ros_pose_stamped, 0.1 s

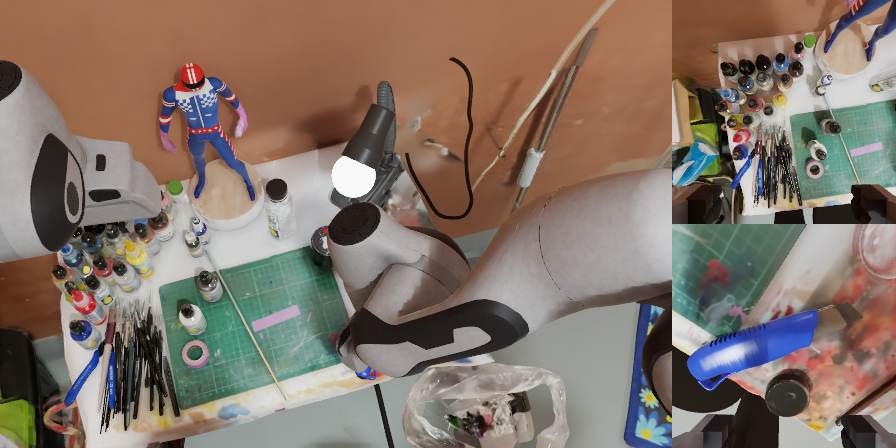R 407 -56 69, -19 -23 -95, 72 -70 2, 59. L 516 340 300, 0 0 -100, 1 -100 0, 75. Camera 104 76 1020, 46 -6 -88, -13 -99 0
right_pose: {position: {x: 0.4073, y: -0.0560, z: 0.0689}, orientation: {x: 0.911, y: 0.383, z: -0.134, w: 0.069}}
right_gripper: {position: 0.0591}
left_pose: {position: {x: 0.5161, y: 0.3398, z: 0.3003}, orientation: {x: 1.000, y: 0.006, z: 0.002, w: 0.000}}
left_gripper: {position: 0.0751}

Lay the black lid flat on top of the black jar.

right_pose: {position: {x: 0.4039, y: -0.0678, z: 0.0693}, orientation: {x: 0.885, y: 0.432, z: -0.150, w: 0.085}}
right_gripper: {position: 0.0644}
left_pose: {position: {x: 0.5005, y: 0.3530, z: 0.2965}, orientation: {x: 1.000, y: 0.003, z: 0.008, w: 0.004}}
left_gripper: {position: 0.0780}
